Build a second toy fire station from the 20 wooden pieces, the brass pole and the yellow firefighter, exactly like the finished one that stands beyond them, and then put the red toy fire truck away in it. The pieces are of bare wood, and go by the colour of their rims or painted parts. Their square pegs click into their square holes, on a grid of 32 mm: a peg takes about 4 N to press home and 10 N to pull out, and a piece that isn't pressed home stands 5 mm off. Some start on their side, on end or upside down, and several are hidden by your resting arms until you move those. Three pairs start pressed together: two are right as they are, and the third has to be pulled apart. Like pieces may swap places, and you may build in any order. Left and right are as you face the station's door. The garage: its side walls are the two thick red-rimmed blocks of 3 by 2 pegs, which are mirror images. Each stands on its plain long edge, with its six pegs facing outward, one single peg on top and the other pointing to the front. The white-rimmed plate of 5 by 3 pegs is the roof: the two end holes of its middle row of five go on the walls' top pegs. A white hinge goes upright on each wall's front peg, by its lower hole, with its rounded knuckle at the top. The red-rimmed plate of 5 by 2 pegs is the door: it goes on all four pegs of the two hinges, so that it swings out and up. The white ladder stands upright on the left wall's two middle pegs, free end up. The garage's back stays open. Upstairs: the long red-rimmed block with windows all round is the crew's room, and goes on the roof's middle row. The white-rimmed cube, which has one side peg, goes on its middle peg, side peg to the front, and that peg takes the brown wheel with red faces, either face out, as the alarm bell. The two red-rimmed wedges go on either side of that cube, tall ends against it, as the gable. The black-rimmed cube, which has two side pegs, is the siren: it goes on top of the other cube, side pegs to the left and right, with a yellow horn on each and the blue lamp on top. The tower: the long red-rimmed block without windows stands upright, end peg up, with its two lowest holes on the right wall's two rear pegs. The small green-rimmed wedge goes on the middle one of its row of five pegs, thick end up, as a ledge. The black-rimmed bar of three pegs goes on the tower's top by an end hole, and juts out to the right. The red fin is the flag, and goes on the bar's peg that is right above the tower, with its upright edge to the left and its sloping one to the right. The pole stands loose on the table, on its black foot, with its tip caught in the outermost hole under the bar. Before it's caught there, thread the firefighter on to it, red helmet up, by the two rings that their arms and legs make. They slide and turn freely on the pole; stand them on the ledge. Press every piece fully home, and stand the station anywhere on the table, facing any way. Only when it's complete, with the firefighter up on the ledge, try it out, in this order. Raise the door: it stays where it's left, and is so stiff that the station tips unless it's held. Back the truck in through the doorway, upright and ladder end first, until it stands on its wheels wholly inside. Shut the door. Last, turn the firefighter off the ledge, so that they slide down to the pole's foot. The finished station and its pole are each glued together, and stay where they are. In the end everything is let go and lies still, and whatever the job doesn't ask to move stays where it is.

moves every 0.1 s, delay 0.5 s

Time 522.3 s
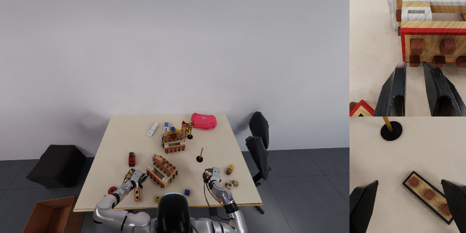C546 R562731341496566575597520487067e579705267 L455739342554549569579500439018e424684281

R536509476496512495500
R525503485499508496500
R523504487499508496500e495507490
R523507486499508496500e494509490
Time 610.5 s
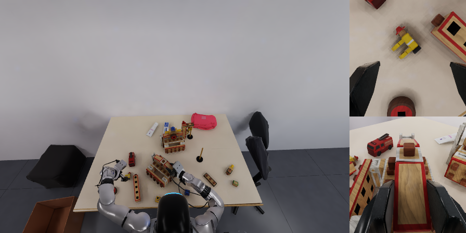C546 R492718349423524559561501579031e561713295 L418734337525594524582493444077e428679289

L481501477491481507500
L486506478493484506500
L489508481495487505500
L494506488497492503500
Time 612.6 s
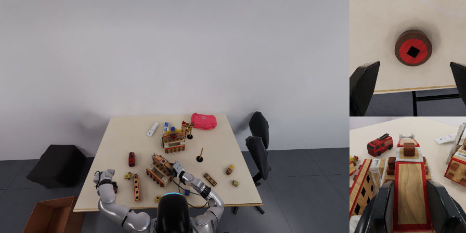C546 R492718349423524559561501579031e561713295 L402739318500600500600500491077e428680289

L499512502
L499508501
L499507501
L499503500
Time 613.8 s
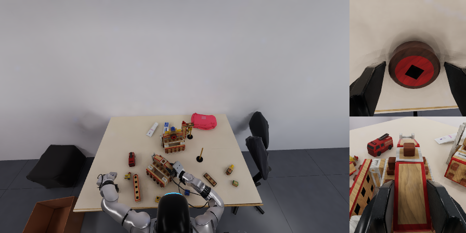C546 R492718349423524559561501579031e561713295 L402750318500600500600500491058e428686291

L498493499
L498488499
L497486497
L497484496
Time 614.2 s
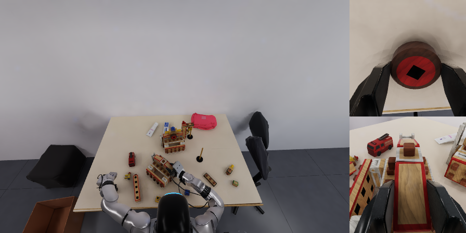C546 R492718349423524559561501579031e561713295 L402750318500600500600500491052e428686291

L497482496
L497488496
L498495496
L498499497
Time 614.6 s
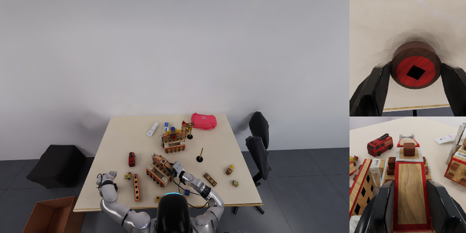C546 R492718349423524559561501579031e561713295 L402747319501600502600499491052e428685290

L497499497
L497499498
L497499498
L497499498
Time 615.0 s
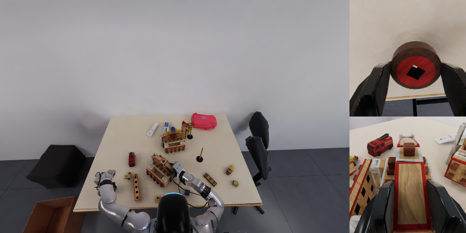C546 R492718349423524559561501579031e561713295 L402742319501600502600499491052e427682289

L497499498
L497499498
L497499498
L497499498
L498499499
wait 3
L503480502500501500490
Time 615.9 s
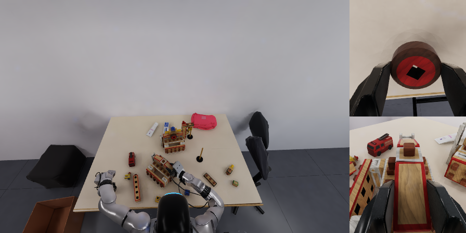C546 R492718349423524559561501579031e561713295 L402742318501600501600499491052e427682289

L507460504500503499490
L522455508500509495490
L532463509499514493490
L540480511500516491490
L541492511501516491490
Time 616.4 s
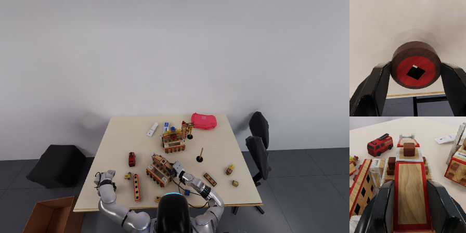C546 R492718349423524559561501579031e561713295 L402741318500600501600500491052e428681289

L537499509502513491490
L541500512505512490490
L543502512506512489490
L544503511506512488490
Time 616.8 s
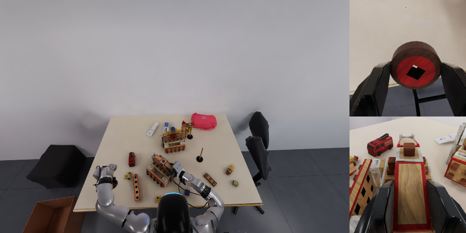C546 R492718349423524559561501579031e561713295 L409726323507600504598494480052e428674287

L545504509506511487490
L547503509507511486490
L547503508507510487490
L548501507508509486490
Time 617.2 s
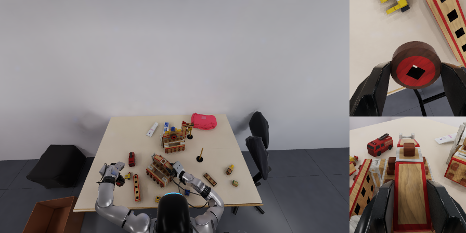C546 R492718349423524559561501579031e561713295 L421726325516599504593486466052e428673286

L549500507509508485490
L548498506509508485490
L548495506509506484490
L550493505510506483490
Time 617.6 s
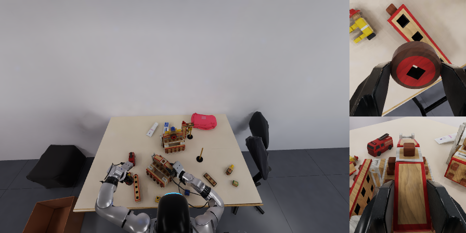C546 R492718349423524559561501579031e561713295 L435728328529595507586477454052e428674286

L545492504509505484490
L545489504510503483490
L546486505511502482490
L539487504510502485490
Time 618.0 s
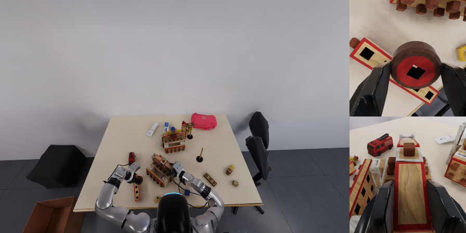C546 R492718349423524559561501579031e561713295 L449730329543589512578469446052e427675286

L539482505511500483490e497508496
L539479505512498481490e496509494
L540471508515496479490
L537465511517495479490
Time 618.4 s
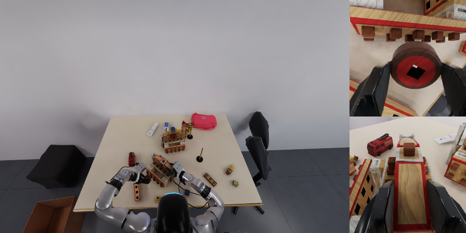C546 R492718349423524559561501579031e561713295 L462729330558580518570463440052e426677285

L528466510516493479490
L523467509514492480490
L515468509514489481490
L510470509513488481490
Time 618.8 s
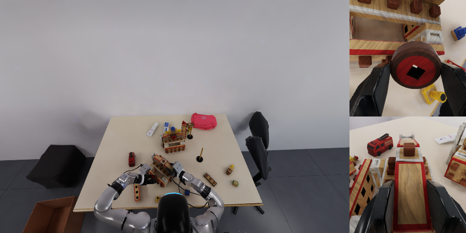C546 R492718349423524559561501579031e561713295 L472728331568568525566457438052e425679283

L502474510513487482490
L497477510513486483490
L490484511512484485490
L487490511512483485490
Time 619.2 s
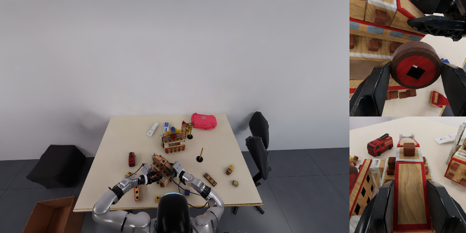C546 R492718349423524559561501579031e561713295 L480719334578547542562455435052e424680281

L489503511510486488490
L494510510509490491490
L495512510507492495490
L495510509506493497490e501524502
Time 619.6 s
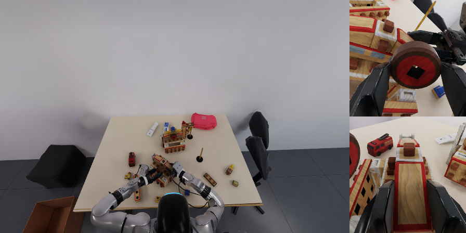C546 R492718349423524559561501579031e561713295 L480712338575522562564452440052e424681278

L497504505504496498490e500517498
L501500506503498498490
L506494508504500498490
L508499507
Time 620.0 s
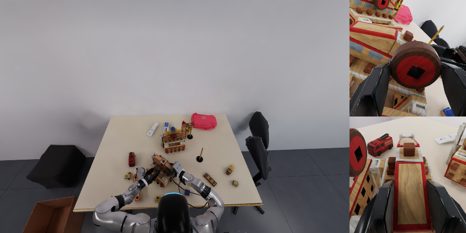C546 R492718349423524559561501579031e561713295 L476715342566507575567449446052e423687279

L506499506
L506500506
L506500506
L506499505
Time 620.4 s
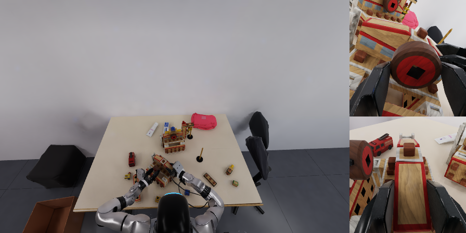C546 R492718349423524559561501579031e561713295 L475719344562504579569450448052e424693279

L504498502
L504497500
L504496500
L504496500
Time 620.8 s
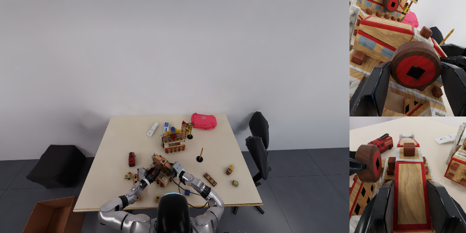C546 R492718349423524559561501579031e561713295 L476721346562503579569450448052e425696281

L503495500
L503495499
L503494499
L504494499
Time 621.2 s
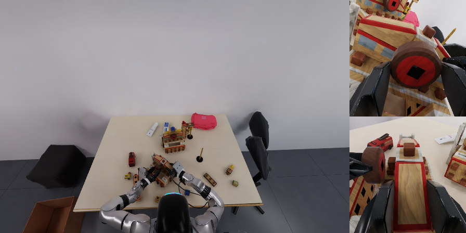C546 R492718349423524559561501579031e561713295 L477722347562503579569450448052e425697282

L503495499
L503495499
L503495499
L503494499
L503494499
L506493500502499498490
L507491501503499497490
L507491501503499497490
L505493501502500498490
L504493501
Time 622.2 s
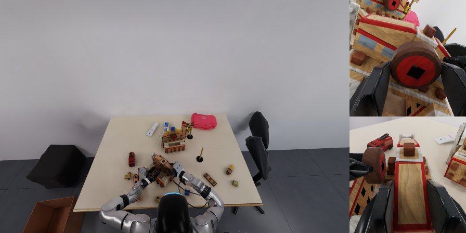C546 R492718349423524559561501579031e561713295 L477722347562503579569450448052e425697282

L504494501
L504495501
L503495500
L503495500
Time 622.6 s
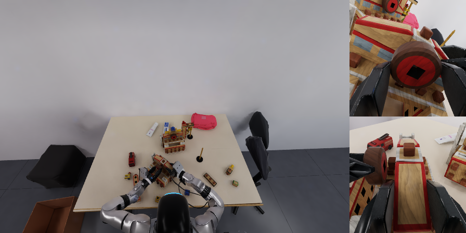C546 R492718349423524559561501579031e561713295 L478721347561502580569450448052e426698282

L502495500
L502495500
L502495500
L502495500
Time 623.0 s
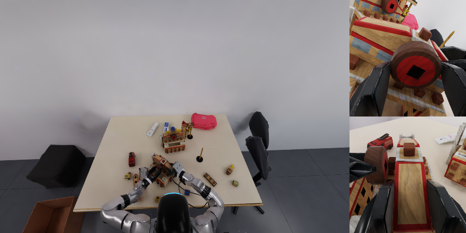C546 R492718349423524559561501579031e561713295 L479721347561501580569450448052e426698283

L502495500
L502496500
L502497500
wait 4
L501500501
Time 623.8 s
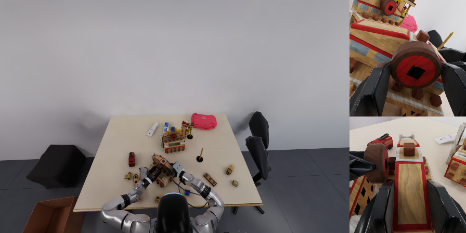C546 R492718349423524559561501579031e561713295 L479720348561500579569450447052e426698283

L501500502
L502500503
L501500504
L501501504
L501500504
L501500503
Le501505499
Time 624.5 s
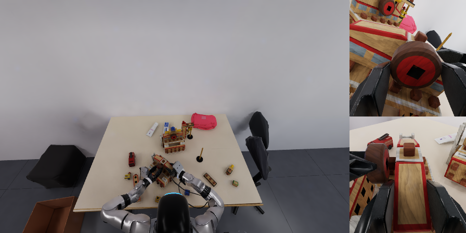C546 R492718349423524559561501579031e561713295 L480719348561500579568450447052e426698283

R498500499
R498500499
R498500499
R498500499
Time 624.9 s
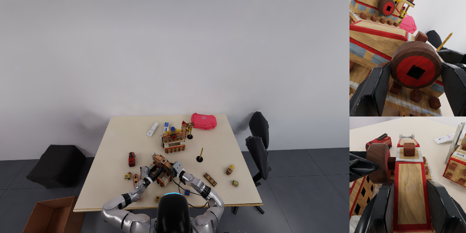C546 R493718349424524560562500579031e561713295 L480719348561500579568450447052e426699284

R498500499
R498500499
hold
hold
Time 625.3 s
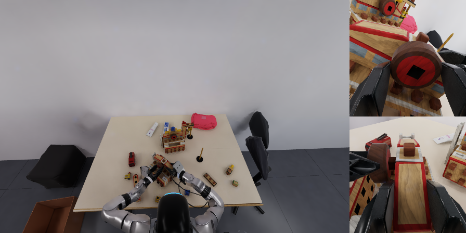C546 R493718349424524560562500579031e561713295 L480719349561500579569450448052e426700283

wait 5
R499500498 L502499501501501499490
R497499497499498501490 L504498503501502499490
R496499495499497501490 L505498505500503500490
R494500494498496501490 L506497506500503500490
R494500494498496501490 L505497504
R495500494499497501490 L503497502
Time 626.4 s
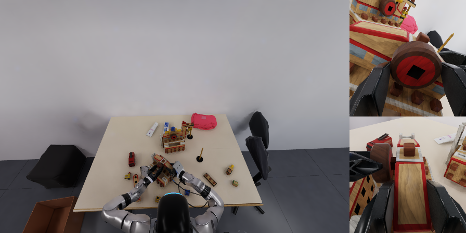C546 R493718349423524559561500579031e561713295 L480719349561500580569450448052e427700283

R497500496 L502498500
R500500498500499500490 L502499500
R500500499 L501499500499501500490
R501500500500500500490 L500500499
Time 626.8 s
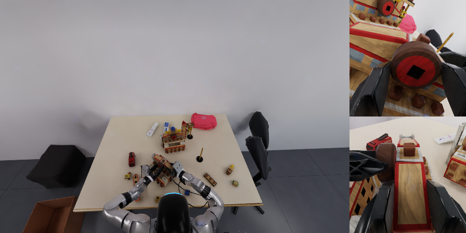C546 R492718349423525559561500579031e561713295 L481719351562500578568450446052e427700284

R502500501 L500500498e499504495
Le499504495
hold
R502500501
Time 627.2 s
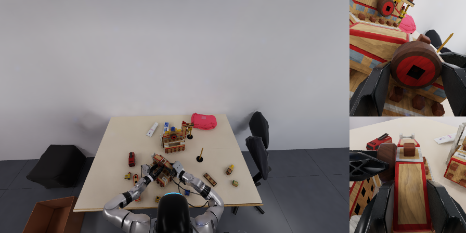C546 R492718349423525559561500579031e561713295 L481719351562500578568450446052e427701285

R502500501
hold
R502500501
hold
